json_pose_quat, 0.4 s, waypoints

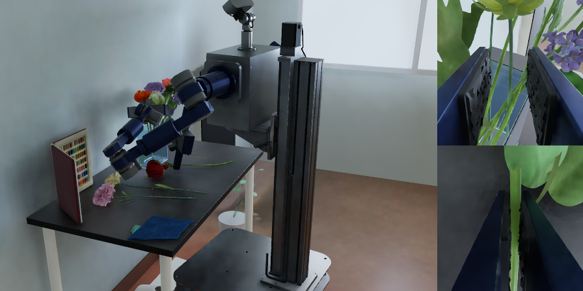R 384 18 30, 17 14 -98, 81 -58 5, 4. L 507 7 255, 46 -83 -31, -86 -51 9, 21. Base. Camera -802 1590 844, 49 -80 -34, -85 -52 0
{"right": {"position": [0.384, 0.018, 0.030], "rotation": [0.024, -0.883, -0.457, -0.106], "gripper": 0.004}, "left": {"position": [0.507, 0.007, 0.255], "rotation": [0.322, 0.716, -0.378, 0.490], "gripper": 0.021}, "base": [0.000, 0.000, 0.000]}

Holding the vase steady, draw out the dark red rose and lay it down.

{"right": {"rotation": [0.025, -0.883, -0.457, -0.107], "gripper": 0.001}, "left": {"position": [0.509, 0.001, 0.252], "rotation": [0.323, 0.718, -0.377, 0.489]}}
